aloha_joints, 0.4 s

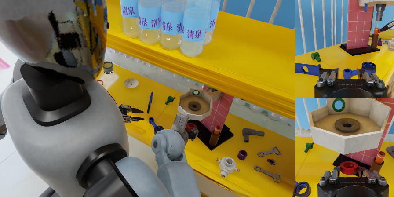R joints -43 58 -25 124 59 -40 55, 448 7 139, 74 30 -60, 40 -92 3, 44. L joints 97 -64 -42 -102 -23 -13 34, 359 244 56, 82 -52 -25, -53 -85 1, 44. Camera -61 -361 924, 42 56 -71, 80 -60 0
[1.700, -1.108, -0.725, -1.772, -0.393, -0.222, 0.597, 0.43, -0.754, 1.020, -0.434, 2.167, 1.029, -0.707, 0.965, 0.42]

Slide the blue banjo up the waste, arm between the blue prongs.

[1.700, -1.108, -0.725, -1.772, -0.393, -0.222, 0.597, 0.42, -0.715, 0.948, -0.684, 2.004, 0.718, -0.243, 0.716, 0.32]
